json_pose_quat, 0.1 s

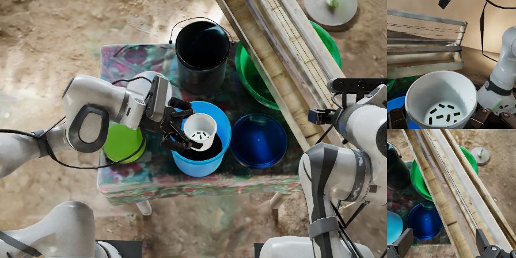R 346 -332 392, 48 1 -88, 2 -100 -1, 88. L 320 -17 301, -19 -91 -37, -96 9 26, 77. Camera -75 -2 1471, 33 1 -94, 2 -100 0
{"right": {"position": [0.346, -0.332, 0.392], "rotation": [0.006, -0.969, -0.007, -0.247], "gripper": 0.088}, "left": {"position": [0.320, -0.017, 0.301], "rotation": [0.481, 0.610, -0.560, 0.288], "gripper": 0.077}}

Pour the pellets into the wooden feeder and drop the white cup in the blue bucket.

{"left": {"position": [0.357, -0.095, 0.296], "rotation": [0.532, 0.655, -0.488, 0.222], "gripper": 0.037}}
